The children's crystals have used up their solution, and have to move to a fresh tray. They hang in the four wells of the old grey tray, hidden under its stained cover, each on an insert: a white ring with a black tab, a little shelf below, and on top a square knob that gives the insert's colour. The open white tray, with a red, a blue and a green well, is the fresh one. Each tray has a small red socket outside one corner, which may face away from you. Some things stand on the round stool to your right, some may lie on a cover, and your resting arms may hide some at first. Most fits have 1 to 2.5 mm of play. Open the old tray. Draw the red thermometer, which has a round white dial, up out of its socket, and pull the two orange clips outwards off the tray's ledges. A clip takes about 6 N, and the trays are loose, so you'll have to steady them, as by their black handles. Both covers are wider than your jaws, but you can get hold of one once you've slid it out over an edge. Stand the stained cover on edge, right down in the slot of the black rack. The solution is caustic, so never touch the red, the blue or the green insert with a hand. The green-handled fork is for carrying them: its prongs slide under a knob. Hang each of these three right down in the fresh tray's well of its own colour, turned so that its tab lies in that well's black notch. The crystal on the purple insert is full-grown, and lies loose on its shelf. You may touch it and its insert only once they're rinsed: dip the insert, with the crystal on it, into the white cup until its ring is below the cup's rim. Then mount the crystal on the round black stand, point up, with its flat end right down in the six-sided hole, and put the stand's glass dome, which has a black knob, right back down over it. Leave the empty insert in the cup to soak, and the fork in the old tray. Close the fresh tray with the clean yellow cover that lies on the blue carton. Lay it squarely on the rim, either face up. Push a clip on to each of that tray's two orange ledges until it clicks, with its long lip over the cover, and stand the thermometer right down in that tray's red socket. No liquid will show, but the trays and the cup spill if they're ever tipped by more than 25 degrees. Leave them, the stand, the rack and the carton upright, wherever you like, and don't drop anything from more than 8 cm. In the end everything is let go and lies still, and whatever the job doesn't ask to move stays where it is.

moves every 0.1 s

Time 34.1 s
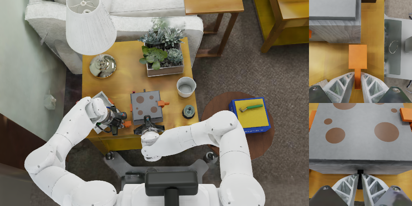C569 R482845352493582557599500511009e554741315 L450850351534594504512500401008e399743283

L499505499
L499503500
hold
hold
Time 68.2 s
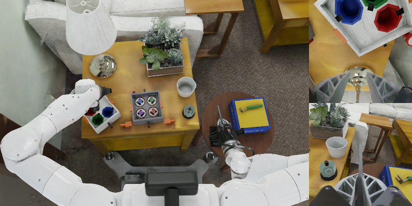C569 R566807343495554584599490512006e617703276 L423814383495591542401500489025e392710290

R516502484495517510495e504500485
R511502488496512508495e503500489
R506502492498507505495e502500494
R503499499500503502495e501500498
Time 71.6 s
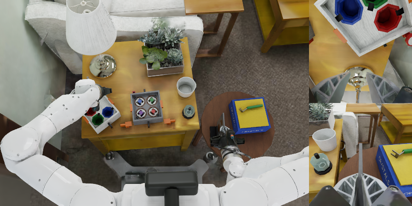C569 R569817338502557582600501497006e615710280 L423814383495591542401500489025e392710290

R500505500
R500505500
R501506500e500507499
R500507499e500508498
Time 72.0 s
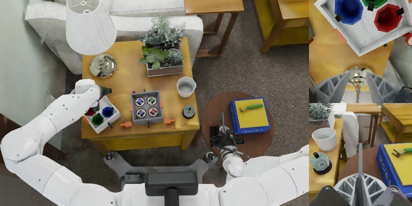C569 R569819339502557582600501497006e614712281 L423814383495591542401500489025e392710290

R501505497
R501506497
R501506500
R500507500
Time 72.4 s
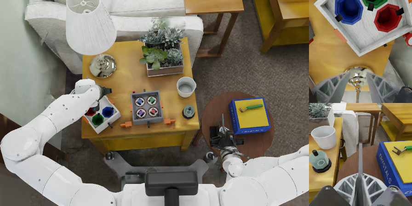C569 R569821338502557582600501497006e614713281 L423814383495591542401500489025e392710290

R500505500
R500505499e501507496
R501505500e501508496
R501508497
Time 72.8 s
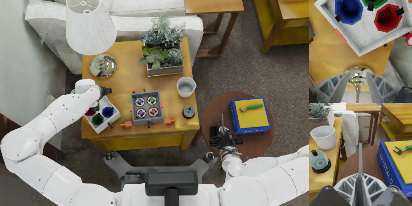C569 R569822339502557582600501497006e614715281 L423814383495591542401500489025e392710290

R500500500500500500495
R500500500
hold
hold
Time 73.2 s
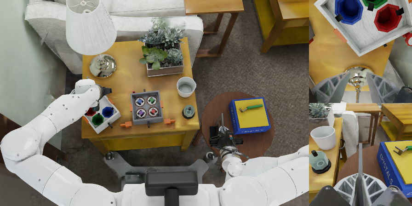C569 R569822339502557582600501497006e614715281 L423814383495591542401500489025e392710290

hold
R500501500500500500521
R500501500500500500521
R500501500500500500516
R501500500
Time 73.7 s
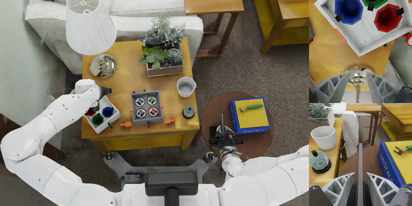C569 R568822339502557582600501497026e614715281 L423814383495591542401500489025e392710290

hold
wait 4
R500493488
R499485476
R501483479499504501500
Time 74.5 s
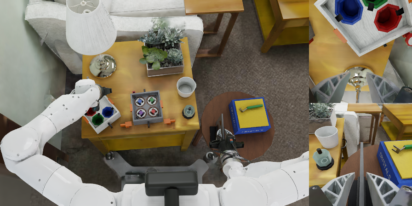C569 R568819334502557582600501497026e616713277 L423814383495591542401500489025e392710290

R504484489498507502500
R504487506496511505500
R506490518494515506500
R502487528495515507500
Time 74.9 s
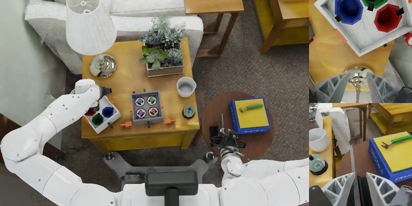C569 R571816334511563577598505482026e617710273 L423814383495591542401500489025e392710290

R501488528495515507500
R501488528495515506500
R501489528495514506500
R502490528495514506500
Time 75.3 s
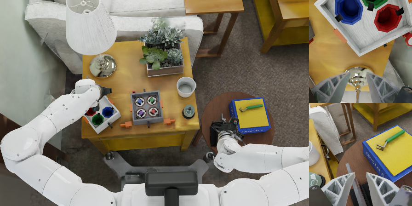C569 R572812345522573565589512456026e616708279 L423814383495591542401500489025e392710290

R504490528494516506500
R506491527494516506500
R508492527494516506500
R511496523494516506500
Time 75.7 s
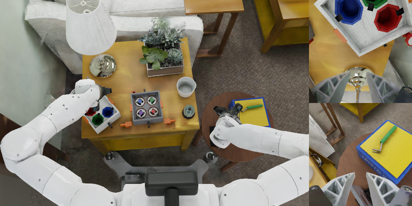C569 R575810354529582550575514435026e613706285 L423814383495591542401500489025e392710290

R513497522494515506500
R515500518493515506500
R517501518494515505500
R520504514494515505500
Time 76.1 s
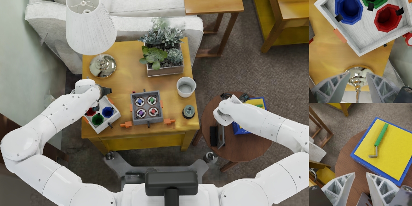C569 R581810361531589535557512419026e611705289 L423814383495591542401500489025e392710290

R522506510494515505500
R525509508494515505500
R526511507493514505500
R526511506494514505505
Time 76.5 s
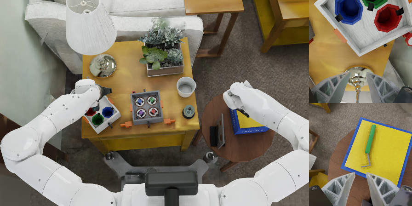C569 R591814364529594520538508408027e610706291 L423814383495591542401500489025e392710290

R523510505495512504505
R519509503495510503500
R510505501497506502500e499513500
R508504501498504501500e500515498
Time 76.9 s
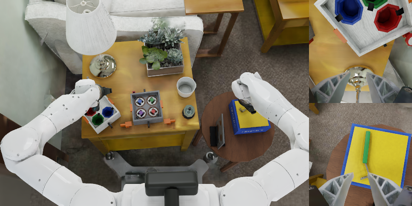C569 R597815367527596513527505404031e608709293 L423814383495591542401500489025e392710290

R510510496496505502500
R512510495496505501500
R507505500498504501500
R504503500498503501500
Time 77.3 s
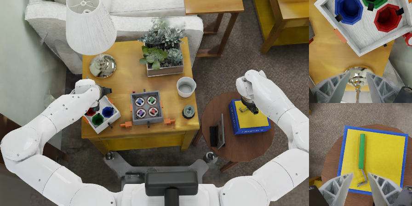C569 R601818366525596507521502402031e608712293 L423814383495591542401500489025e392710290

R505503500498503501500e499512499
R504503500498503501500e499514498
R506508495497503501500
R505508494497502501500
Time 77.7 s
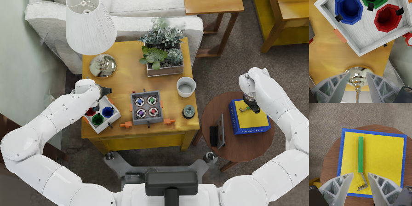C569 R603818366524597504517500401031e607715293 L423814383495591542401500489025e392710290

R502502499
hold
hold
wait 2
R501512500
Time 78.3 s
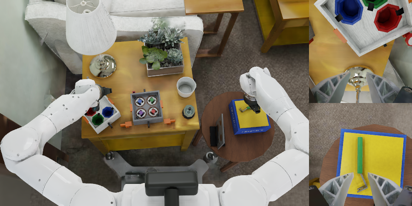C569 R603819367523597504516500401031e607716294 L423814383495591542401500489025e392710290

R503520500
R503519498
R502516499
R502514500e498515497
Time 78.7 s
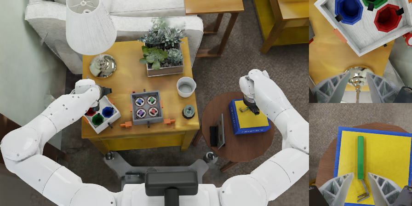C569 R604825367524597504516500401031e605718295 L423814383495591542401500489025e392710290

R502513499e499516496
R502515494
R502512495
R501507501
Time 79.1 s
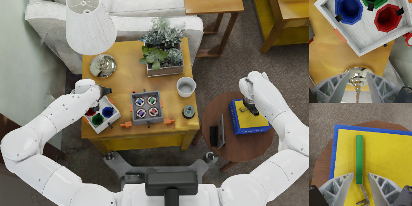C569 R605829366523597503516499401031e605723294 L423814383495591542401500489025e392710290

R501506501
R501506500e500509496
R502506500e500510495
R501509496
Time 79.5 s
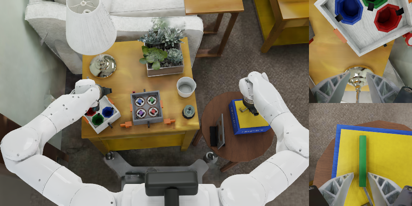C569 R605831368523597504516501401031e604725294 L423814383495591542401500489025e392710290

R501507496
hold
R500500501501499500470
R500500500501499500470
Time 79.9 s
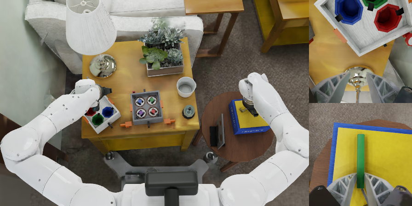C569 R605832367523597504517500401014e604726294 L423814383495591542401500489025e392710290

R501501499500500500483
R501500500500500500491
R501500500500500500491
R500500500500500500491
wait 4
R501487500 L514495499500507499500
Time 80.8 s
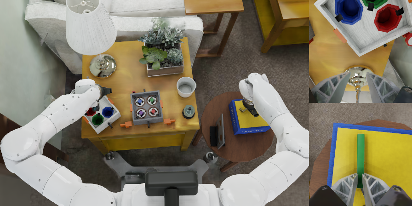C569 R606832366523597503517500401011e604725294 L424814383496591542400500491025e392710290

R501473500 L529490498499514498500
R501477503 L522491499499510498500
R498475504504497498491 L522490500500511499500
R494469502506494496491 L530488499499516498500
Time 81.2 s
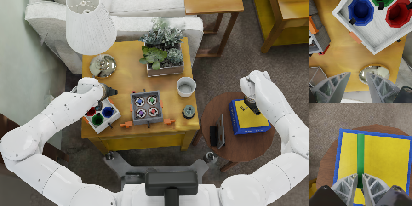C569 R604822367525597507519502402011e607722291 L434810382506591540400503509025e392709291

R496475502505495498491 L523490499499511498500
R496475502507494497491 L520490501500510499500
R492469502509491494491 L527489499500514499500
R491475502508492495491 L524490499500511498500
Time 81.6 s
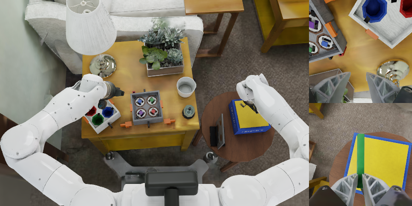C569 R601811368528594519530510405011e612717285 L444807382515592537404505526025e393707292

R491475501508492495491 L525489500499512498500
R488471502510490494491 L530487499499516498500
R490479502507493496491 L522489501500511499500
R488483501508493496491 L521490501500510499500
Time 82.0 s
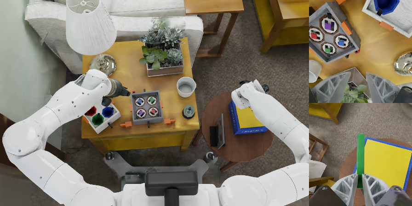C569 R597803368532589533541518411011e615714280 L454803381523592533410507543025e395705295

R481481503511490494491 L529488499499515498500
R483486501507492496491 L521490500499510498500
R481491500506492496491 L520490501500510499500e511486511
R474490503510489494491 L528488499499515499500e516483515
